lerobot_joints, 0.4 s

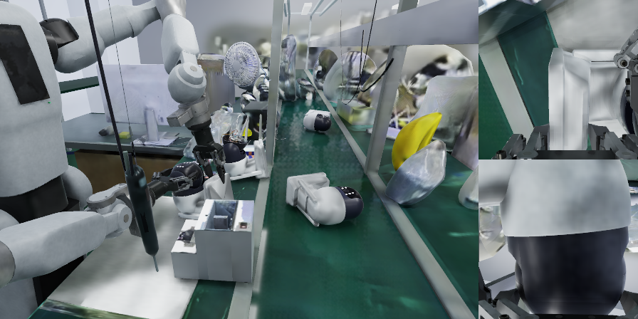R joints -23 68 -76 98 -146 -19 -20, 308 261 149, 29 96 -1, -95 29 -9, 95. L joints 126 45 -65 -119 -28 41 39, 417 227 142, 23 7 -97, -92 34 -19, 38. Camera 610 -473 517, -16 91 -39, 98 18 0
{"right_j1.pos": -23.0, "right_j2.pos": 68.0, "right_j3.pos": -75.6, "right_j4.pos": 97.5, "right_j5.pos": -146.4, "right_j6.pos": -18.6, "right_j7.pos": -19.6, "right_grip.pos": 93, "left_j1.pos": 125.8, "left_j2.pos": 44.7, "left_j3.pos": -65.3, "left_j4.pos": -119.1, "left_j5.pos": -28.4, "left_j6.pos": 40.9, "left_j7.pos": 39.2, "left_grip.pos": 37}

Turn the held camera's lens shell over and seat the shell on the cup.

{"right_j1.pos": -22.7, "right_j2.pos": 67.0, "right_j3.pos": -75.8, "right_j4.pos": 98.9, "right_j5.pos": -146.4, "right_j6.pos": -18.3, "right_j7.pos": -19.8, "right_grip.pos": 100, "left_j1.pos": 125.8, "left_j2.pos": 44.7, "left_j3.pos": -65.3, "left_j4.pos": -119.1, "left_j5.pos": -28.4, "left_j6.pos": 40.9, "left_j7.pos": 39.2, "left_grip.pos": 0}
